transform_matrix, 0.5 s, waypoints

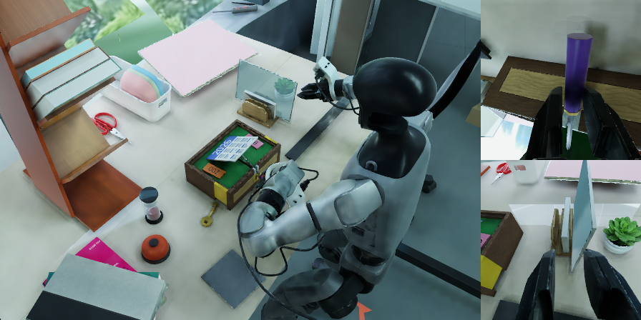R 316 -227 142, 88 17 -44, 14 -99 -8, 25. L 258 33 49, 52 -29 -81, 17 96 -24, 16. Camera -129 679 1012, 38 -52 -76, -81 -59 0
right matrix: 0.452 0.143 0.880 0.316 -0.010 -0.986 0.165 -0.227 0.892 -0.084 -0.445 0.142; gripper: 0.025
left matrix: -0.839 0.171 0.516 0.258 0.016 0.956 -0.291 0.033 -0.544 -0.237 -0.805 0.049; gripper: 0.016

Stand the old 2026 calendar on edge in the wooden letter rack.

right matrix: 0.078 0.518 0.852 0.299 0.376 -0.807 0.456 -0.155 0.923 0.285 -0.258 0.147; gripper: 0.026
left matrix: -0.839 0.171 0.517 0.258 0.015 0.957 -0.291 0.033 -0.544 -0.236 -0.805 0.049; gripper: 0.000
